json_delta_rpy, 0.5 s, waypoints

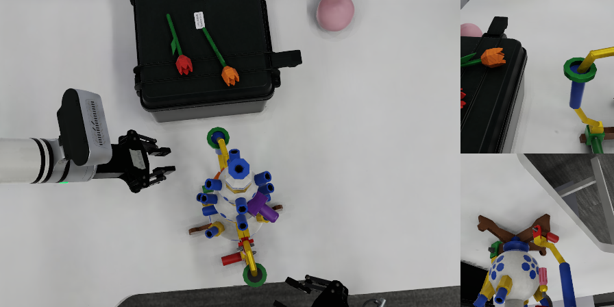R 177 -56 179, 46 72 -51, -85 53 -2, 30. L 390 121 120, 15 -69 -71, -98 -22 0, 25. Camera 160 27 977, 27 -1 -96, -5 -100 0

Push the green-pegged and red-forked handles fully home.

{"right": {"position": {"x": 7.0, "y": 6.5, "z": -6.3}, "rotation": {"roll": 0.4, "pitch": -0.3, "yaw": -0.2}, "grip": 0.48}, "left": {"position": {"x": 0.0, "y": 0.0, "z": -0.1}, "rotation": {"roll": 0.1, "pitch": 0.0, "yaw": 0.1}, "grip": 0.40}}
